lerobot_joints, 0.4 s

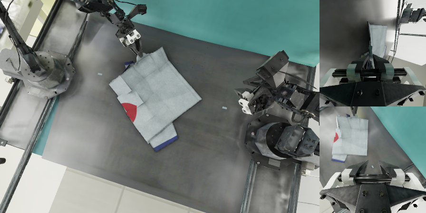R joints -18 -50 55 -12 49 19, 106 -254 212, 34 52 -79, 85 -53 1, 36. L joints 54 17 34 -67 58 45, 185 129 74, -41 -68 -61, -35 -50 79, 11. Camera -167 -59 804, 22 6 -97, 29 -96 1
{"right_j1.pos": -17.7, "right_j2.pos": -50.2, "right_j3.pos": 54.7, "right_j4.pos": -11.9, "right_j5.pos": 48.5, "right_j6.pos": 19.0, "right_grip.pos": 46, "left_j1.pos": 53.8, "left_j2.pos": 16.7, "left_j3.pos": 34.3, "left_j4.pos": -67.5, "left_j5.pos": 57.9, "left_j6.pos": 45.3, "left_grip.pos": 15}

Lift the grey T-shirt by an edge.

{"right_j1.pos": -17.7, "right_j2.pos": -50.2, "right_j3.pos": 54.7, "right_j4.pos": -11.9, "right_j5.pos": 48.5, "right_j6.pos": 19.0, "right_grip.pos": 46, "left_j1.pos": 54.1, "left_j2.pos": 19.3, "left_j3.pos": 34.3, "left_j4.pos": -68.0, "left_j5.pos": 58.5, "left_j6.pos": 46.1, "left_grip.pos": 0}
